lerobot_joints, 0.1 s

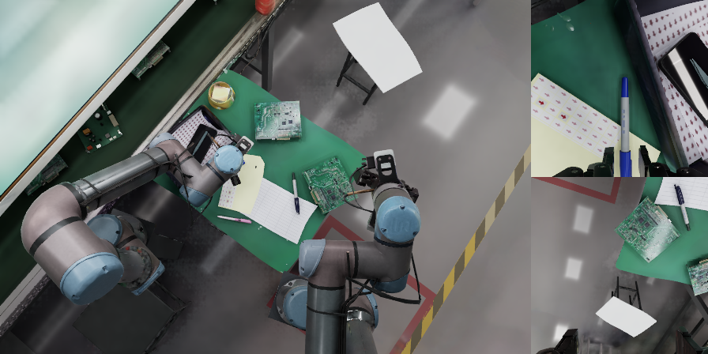R joints -72 -54 -111 -77 82 17, 379 -376 423, 49 -1 -87, 2 100 0, 88. L joints -116 -91 -130 -45 100 23, 340 53 77, 13 12 -98, 73 66 18, 25. Camera 65 -165 1467, 20 7 -98, 34 -94 1
{"right_j1.pos": -72.4, "right_j2.pos": -54.0, "right_j3.pos": -111.5, "right_j4.pos": -76.6, "right_j5.pos": 81.6, "right_j6.pos": 17.2, "right_grip.pos": 100, "left_j1.pos": -115.5, "left_j2.pos": -91.2, "left_j3.pos": -130.0, "left_j4.pos": -45.3, "left_j5.pos": 99.6, "left_j6.pos": 23.4, "left_grip.pos": 29}

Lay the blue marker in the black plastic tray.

{"right_j1.pos": -72.4, "right_j2.pos": -54.0, "right_j3.pos": -111.5, "right_j4.pos": -76.6, "right_j5.pos": 81.6, "right_j6.pos": 17.2, "right_grip.pos": 100, "left_j1.pos": -114.8, "left_j2.pos": -93.8, "left_j3.pos": -131.6, "left_j4.pos": -41.0, "left_j5.pos": 99.5, "left_j6.pos": 24.1, "left_grip.pos": 29}
